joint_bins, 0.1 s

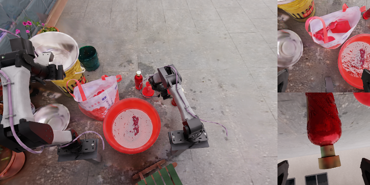R joints 16 166 102 -39 49 -64, 414 -326 225, 6 -76 -64, 99 -2 12, 90. L joints 12 75 90 -78 6 11, 279 354 699, 46 -1 -89, 0 -100 1, 90. Camera -195 -25 1248, 53 -3 -85, -9 -100 -2

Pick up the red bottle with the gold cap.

128 133 133 128 130 124 255 128 128 128 128 128 128 255
